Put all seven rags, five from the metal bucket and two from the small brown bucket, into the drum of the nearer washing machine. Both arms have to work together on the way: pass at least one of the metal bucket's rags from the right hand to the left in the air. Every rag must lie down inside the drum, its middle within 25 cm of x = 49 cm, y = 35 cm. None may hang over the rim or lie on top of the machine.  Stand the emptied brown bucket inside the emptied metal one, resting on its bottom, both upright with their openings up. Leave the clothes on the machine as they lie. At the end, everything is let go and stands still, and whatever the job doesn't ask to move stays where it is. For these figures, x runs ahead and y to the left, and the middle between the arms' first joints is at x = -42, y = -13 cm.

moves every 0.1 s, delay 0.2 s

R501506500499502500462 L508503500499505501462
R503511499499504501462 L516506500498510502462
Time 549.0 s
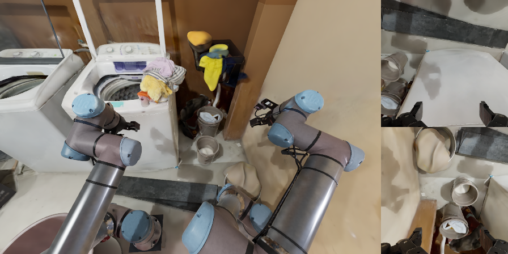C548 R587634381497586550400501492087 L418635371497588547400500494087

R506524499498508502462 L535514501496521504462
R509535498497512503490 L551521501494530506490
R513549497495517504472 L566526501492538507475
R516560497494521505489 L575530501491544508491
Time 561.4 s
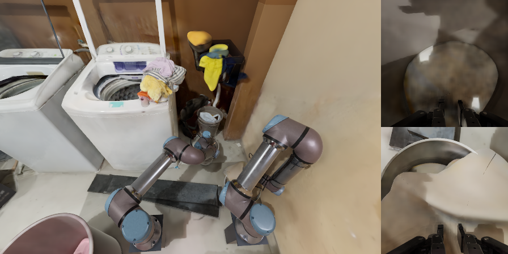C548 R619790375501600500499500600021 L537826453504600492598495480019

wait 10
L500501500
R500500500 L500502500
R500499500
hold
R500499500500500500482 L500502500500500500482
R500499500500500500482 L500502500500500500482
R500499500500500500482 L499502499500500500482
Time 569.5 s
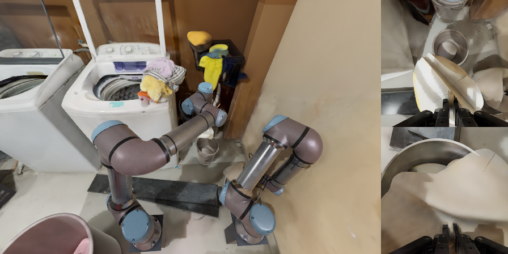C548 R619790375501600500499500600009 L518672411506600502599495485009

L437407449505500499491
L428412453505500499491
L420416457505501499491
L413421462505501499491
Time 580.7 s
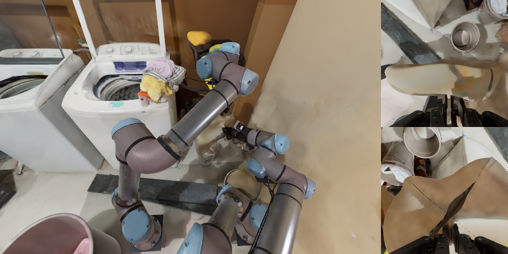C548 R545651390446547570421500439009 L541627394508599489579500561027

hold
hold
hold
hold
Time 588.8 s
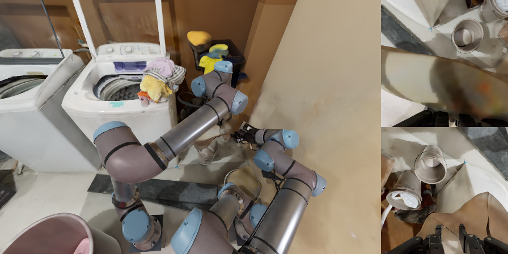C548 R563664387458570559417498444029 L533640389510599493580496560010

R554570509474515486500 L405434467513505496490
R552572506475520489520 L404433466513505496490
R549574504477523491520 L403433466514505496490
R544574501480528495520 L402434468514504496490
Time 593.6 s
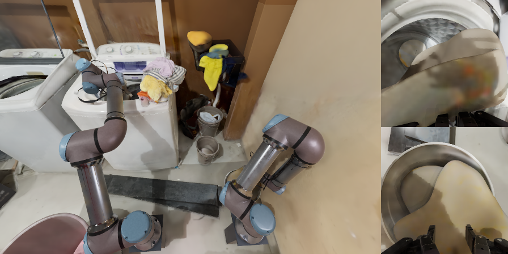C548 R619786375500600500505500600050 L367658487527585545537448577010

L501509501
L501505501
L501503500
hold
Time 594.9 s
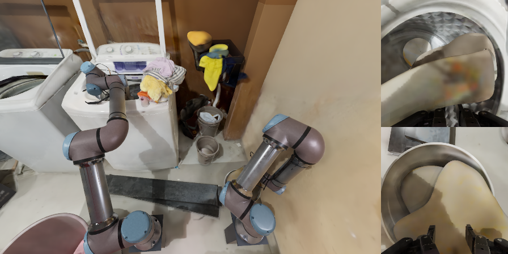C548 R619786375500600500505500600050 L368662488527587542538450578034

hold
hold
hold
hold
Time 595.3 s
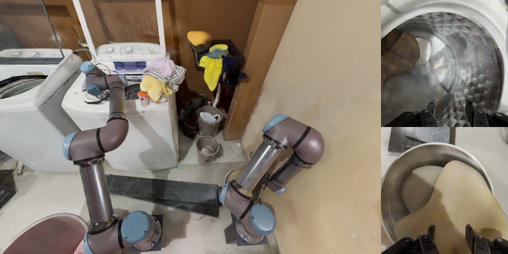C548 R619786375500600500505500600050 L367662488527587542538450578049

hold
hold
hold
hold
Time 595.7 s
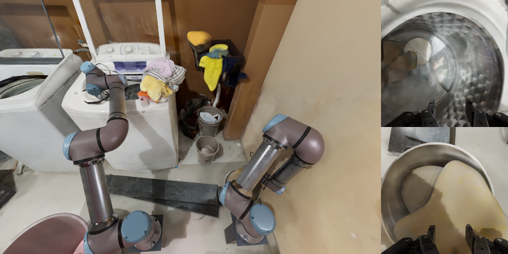C548 R619786375500600500505500600050 L367662488527587542538450578049

hold
L500489496502499499500
L500477493503498498500
L500451483506496495500
L500426476510494493500
L501407469512493491500
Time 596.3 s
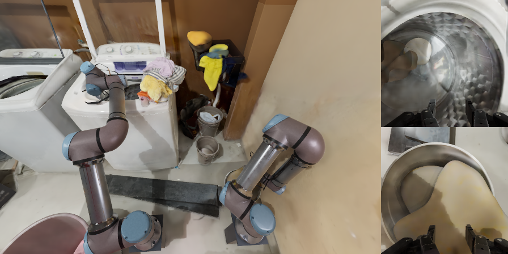C548 R619786375500600500505500600050 L367661487527586543537450578049

L501394464514492489500
L505389457514493489500
L508387452513493490500
L520396440511496493500
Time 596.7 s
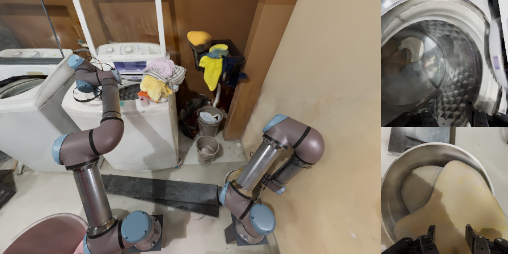C548 R619786375500600500505500600050 L367638480531579553528439574049

L531405430508499496500
L545426419504504501500
L557445412500509505500
L567465406497512509500
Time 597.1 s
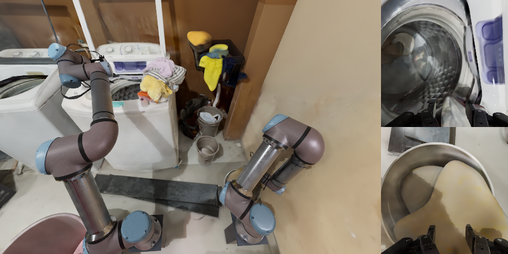C548 R619786375500600500505500600050 L371616468533573560522432570049

L573479404494515511500
L576488402493516513500
L577493401492517514500
L579497402492517514500
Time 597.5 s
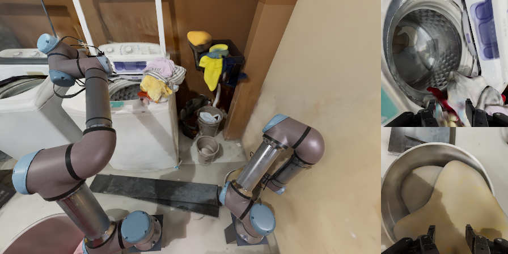C548 R619786375500600500505500600050 L388605443534577555534436569049

L580500403492518514500
L585505409492519515500
L589510415492520515500
L596519427492521515500
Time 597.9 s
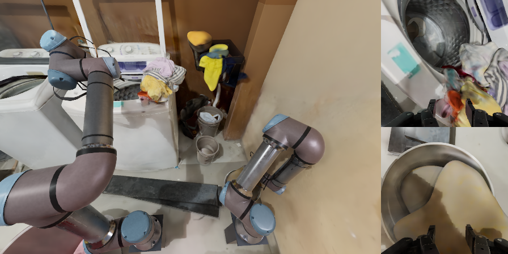C548 R619786375500600500505500600050 L404604423532583546549444567049

L600526437493522515500
L604535453494523515500
L606542466495524514500
L607549481495524513500
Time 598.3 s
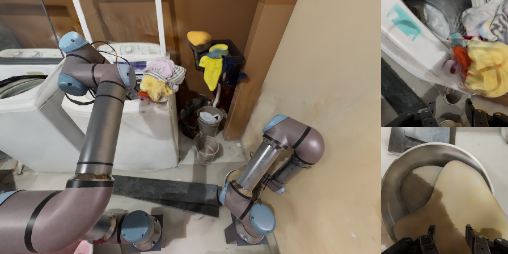C548 R619786375500600500505500600050 L430609403528590534569457559049

L607553493496524512500
L607556503497523511500
L606559509497523510500
L606561513497523510500
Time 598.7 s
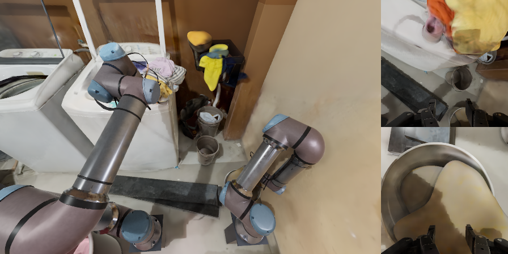C548 R619786375500600500505500600050 L455621399524594525583467545049

L606563515497523510500
L603566518497522510500
L601569520497522510500
L594576523497521509500
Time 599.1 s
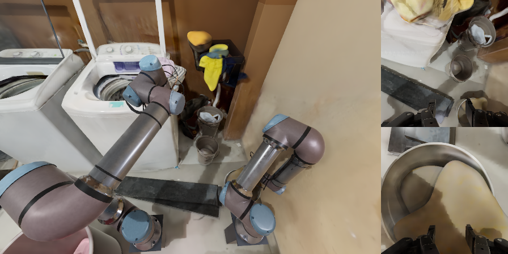C548 R619786375500600500505500600050 L481636402520596519593475529049

L589581526496520509500
L579589530496518508500
L571595533495517507500
L560600537495515506500
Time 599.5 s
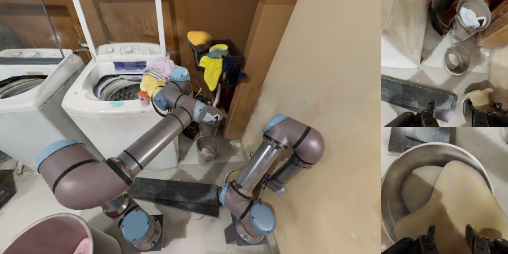C548 R619786375500600500505500600050 L503654408515598513598483513049

L551604539495514506500
L541607542495512505500
L533610543495510504500
L528611544495509504500
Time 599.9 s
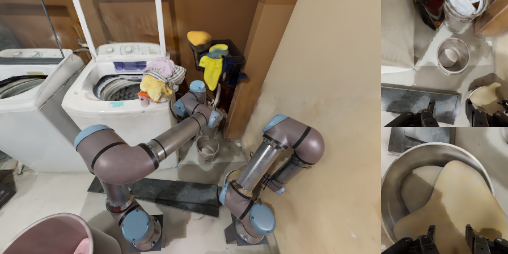C548 R619786375500600500505500600050 L516675415511599508599488502049

L524612545495508503500
L522613546495507503500
L521613546495507503500
L520613546494507503500
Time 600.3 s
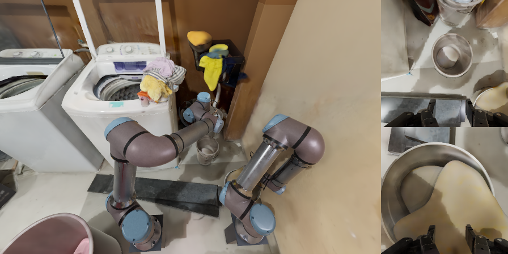C548 R619786375500600500505500600050 L523702426508600503600492495049

L520613546494507504500
L520614546494507504500
L520614546494507504500
L519612545495507503500
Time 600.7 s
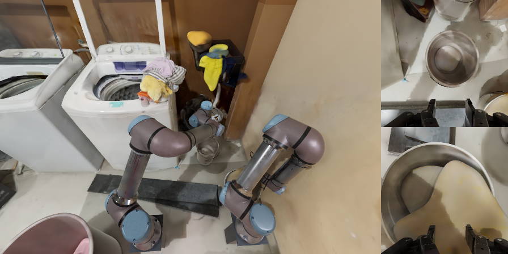C548 R619786375500600500505500600050 L529732438505600498599495489049

L519610544495507503500
L516594537496506502500
L513578531496505502500
L508553520497504502500
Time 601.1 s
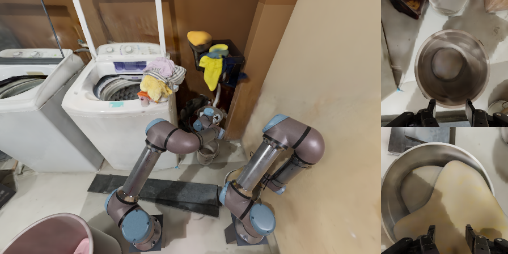C548 R619786375500600500505500600050 L534758449502600493599497483049

L505533512498502501500
L503518506
L501509503
L501504502
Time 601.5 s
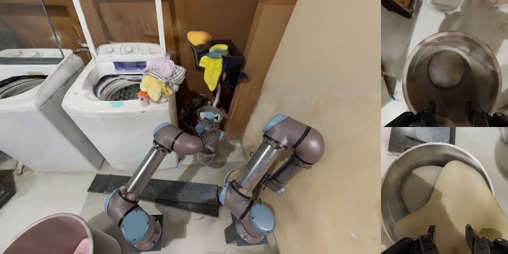C548 R619786375500600500505500600050 L536770453500600491598498481049

L500502501
hold
hold
hold
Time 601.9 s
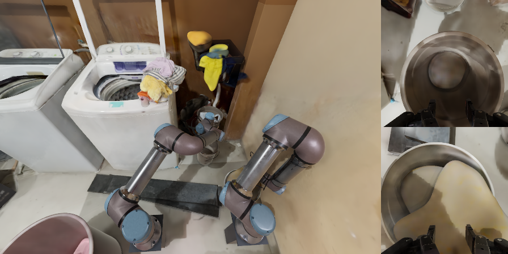C548 R619786375500600500505500600050 L536772454500600491598498480049

hold
R500512501 L500510499
R501524502 L500521499
R501540502 L501543499
R501551503 L501561499
R500550502 L501576500
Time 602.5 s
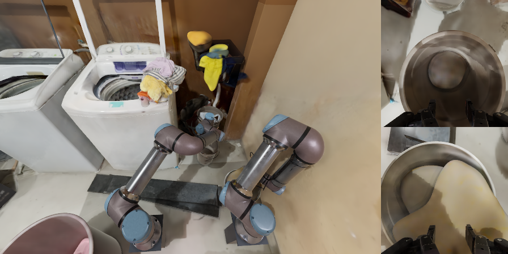C548 R619789375500600500505500600050 L536774454500600491598498480049

R500546501 L501586500
R499538501 L501592500
R500532501 L501596500
R500522501 L501597500
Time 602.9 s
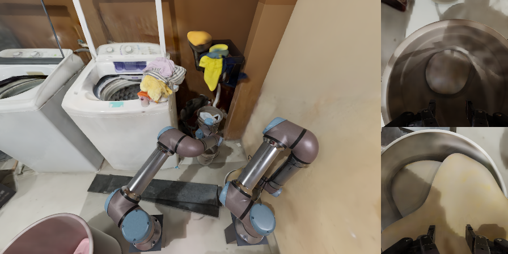C548 R620800376500600500505500600050 L536791454500600491598498480049

R500514501 L501598500
R500508500 L501590499
R500504500 L501581499
R500502500 L501565499
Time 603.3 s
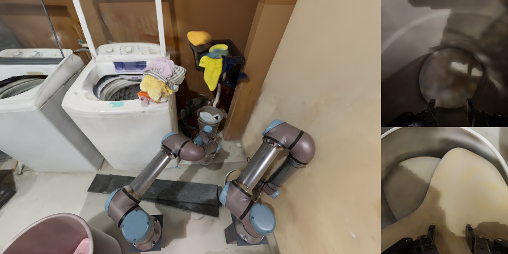C548 R620806376500600500505500600050 L536814454500600491598498480049

L501551499
L501539500
L501531500
L501521500
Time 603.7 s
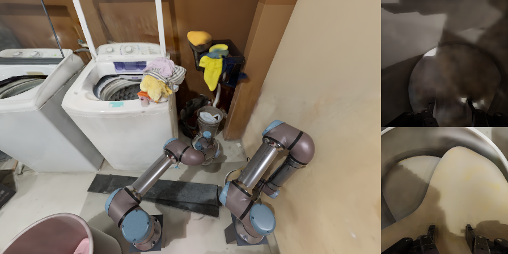C548 R620807376500600500505500600050 L536832454500600491598498480049

L501513500
L501507500
L501504500
hold
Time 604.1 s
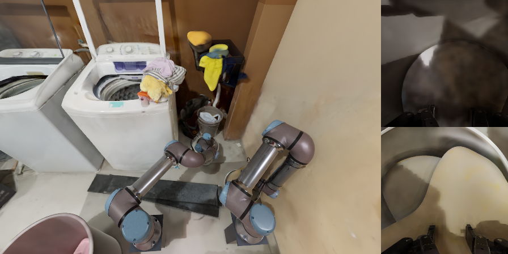C548 R620807376500600500505500600050 L536837454500600491598498480049

hold
hold
hold
hold
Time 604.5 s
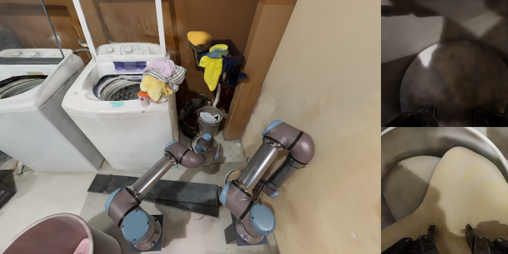C548 R620807376500600500505500600050 L536838454500600491598498480049

hold
hold
hold
L500498501
L500498501
L500498501
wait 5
L500501500
L501502500
L501503499
L501504499
L501505498
L501506498
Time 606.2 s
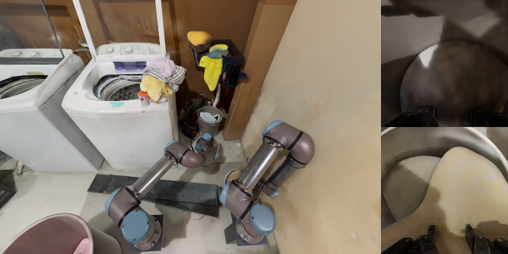C548 R620807376500600500505500600050 L536837454500600491598498480049

L501506497
L501506498
L501507498
L500507498
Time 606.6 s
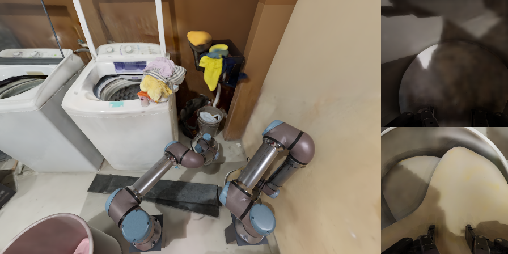C548 R620807376500600500505500600050 L537838454500600491598498480049

L500507498
L500507498
L500507498
L500507498
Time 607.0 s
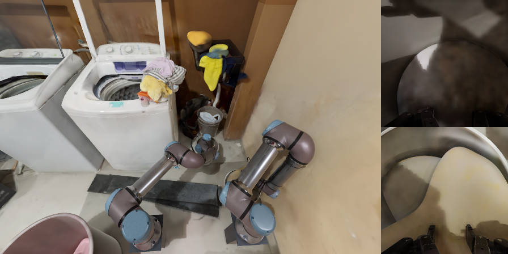C548 R620807376500600500505500600050 L537839454500600491598498480049

L500507498
L500507498
L500507498
L500508497
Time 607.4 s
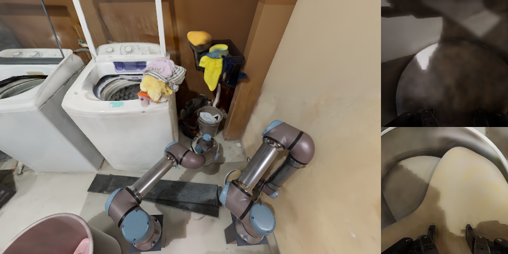C548 R620807376500600500505500600050 L537839454500600491598498480049

L500500500
hold
hold
hold
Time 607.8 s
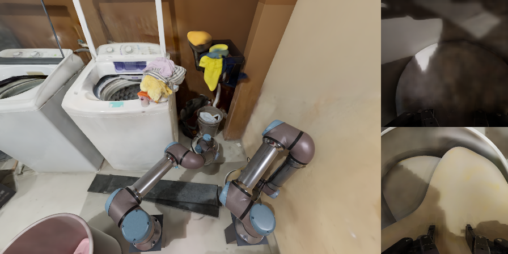C548 R620807376500600500505500600050 L537840454500600491598498480049

hold
R500501501
R500502501
R500503501
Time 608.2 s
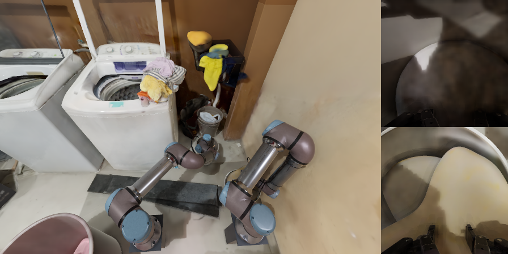C548 R620807376500600500505500600050 L537839454500600491598498480049

R499504501
R499504501
R500504501
R500503501
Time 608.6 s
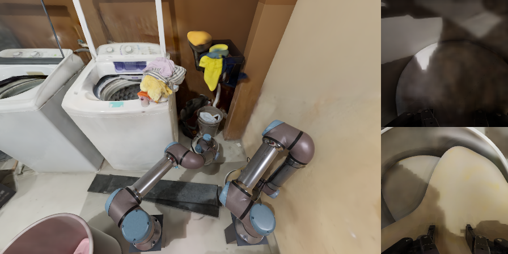C548 R620807376500600500505500600050 L537839454500600491598498480049

R500504500
R500504500
R500504500
R500504500
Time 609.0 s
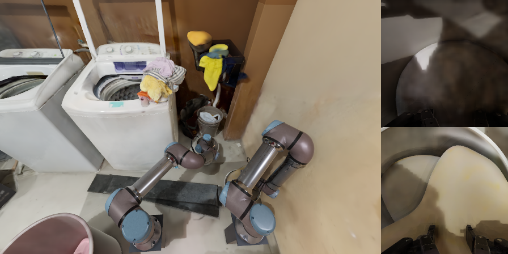C548 R620808376500600500505500600050 L537839454500600491598498480049

R500504500
R500504500
R500505500
R500505500
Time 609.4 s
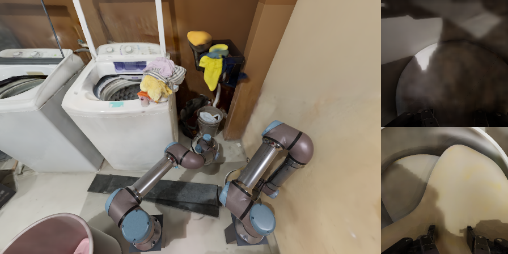C548 R620809376500600500505500600050 L537839454500600491598498480049

R500505500
R500500500
R500500500
R500498500
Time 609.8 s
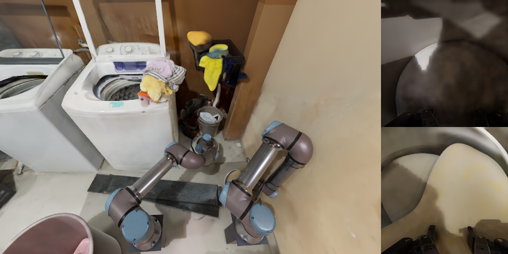C548 R620810377500600500505500600050 L537839454500600491598498480049

R500497500
R500497500
R500497500
R500497500500500500468 L500500500501500500468
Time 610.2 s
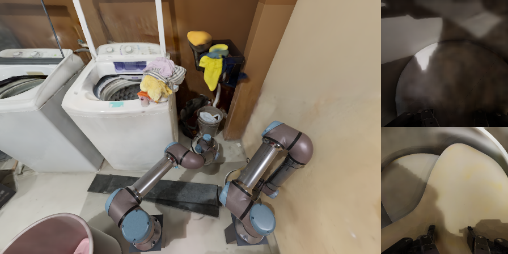C548 R620810377500600500505500600050 L537839454500600491598498480049

R500498500500500500468 L500500500501500500468
R500499500500500500468 L500499500501500500468
hold
R500500500500500500478 L501499500500500500481
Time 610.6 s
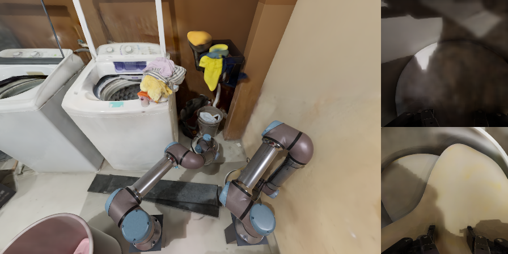C548 R620809377500600500505500600045 L537840454500600491598498481043

R500500500500500500494
L500498501
L500498501
L500498501
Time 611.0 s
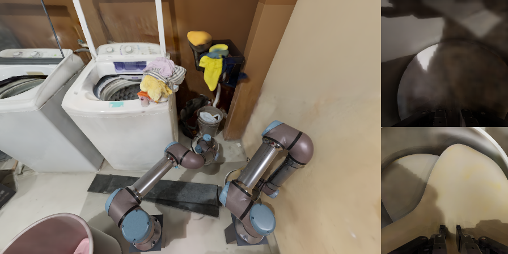C548 R620809377500600500505500600018 L537840454500600492598498480017

L501498501
L501498501
L501498501
L501498501
hold
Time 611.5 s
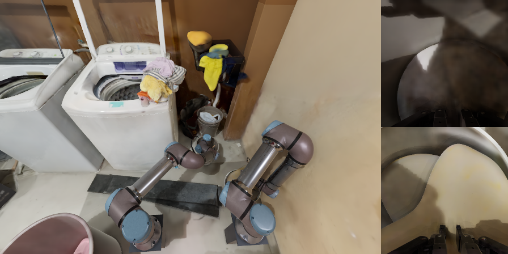C548 R620809377500600500505500600018 L537839454500600491598498480017

hold
hold
hold
hold
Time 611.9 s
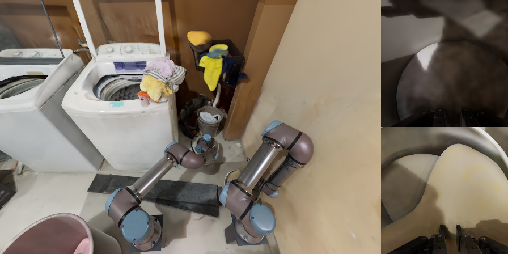C548 R620809377500600500505500600018 L537839454500600491598498481017

R500501500
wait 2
R500501500500500500482 L500500500500500500482
R500501500500500500482 L500500500500500500482
R500500499500500500482 L499500500500500500482
hold
